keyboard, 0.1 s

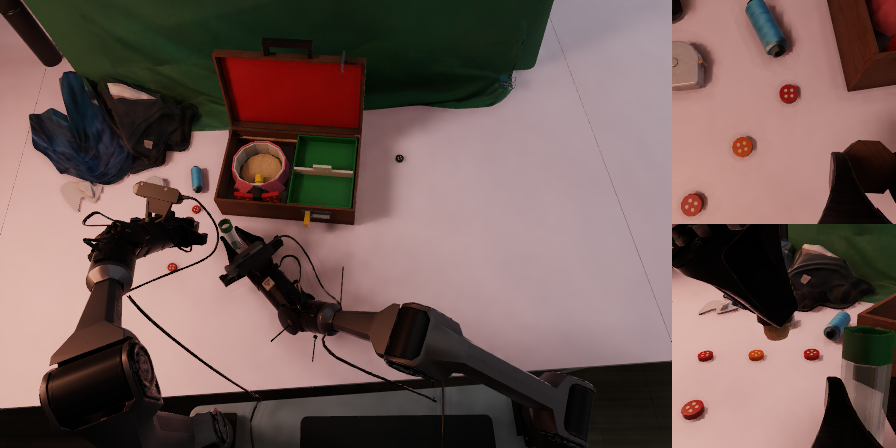R -235 849 361, -66 7 75, 75 8 66, 28. L -317 803 370, 13 83 54, 97 1 -24, 26. Camera 903, -2 91 42, 100 2 0

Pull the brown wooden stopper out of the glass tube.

R> x10 L> a2 f8 s1 i1 x7
